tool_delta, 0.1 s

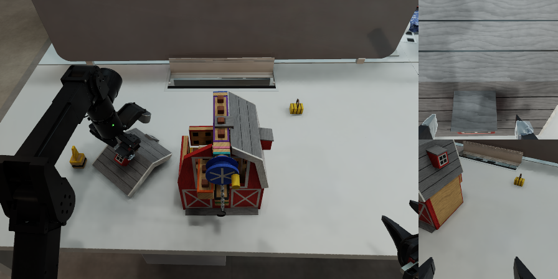R 306 486 235, -42 31 85, 90 0 44, 60. L -249 626 494, 7 100 4, 76 -3 -65, 61. Camera 701, -3 77 64, 100 3 0

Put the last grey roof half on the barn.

R500500500500500500500 L502499503501501500501
